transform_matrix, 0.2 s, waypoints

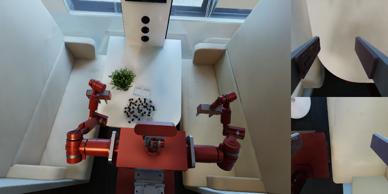R 331 -419 90, 4 0 -100, -2 -100 0, 94. L 391 383 92, 1 0 -100, 2 -100 0, 49. Camera -105 40 1201, 46 0 -89, 5 -100 2
right matrix: 0.999 -0.022 0.045 0.331 -0.022 -1.000 -0.004 -0.419 0.045 0.003 -0.999 0.090; gripper: 0.094
left matrix: 1.000 0.024 0.014 0.391 0.024 -1.000 0.001 0.383 0.014 -0.001 -1.000 0.092; gripper: 0.049

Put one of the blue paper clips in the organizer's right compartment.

right matrix: 0.999 -0.022 0.044 0.331 -0.022 -1.000 -0.004 -0.419 0.044 0.003 -0.999 0.090
left matrix: 1.000 0.024 0.006 0.373 0.024 -1.000 0.000 0.323 0.006 0.000 -1.000 0.085; gripper: 0.021
